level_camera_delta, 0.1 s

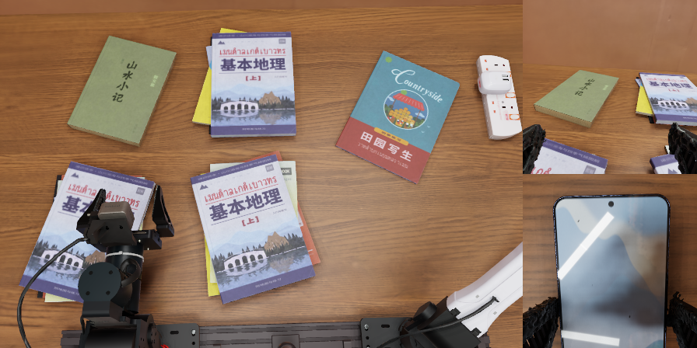R 652 870 382, 3 95 31, 100 -4 3, 76. L -222 718 207, -4 12 99, 100 -5 4, 90. Camera 897, 0 95 32, 100 0 0

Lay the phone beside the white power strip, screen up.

R491510510504498505495 L500500500
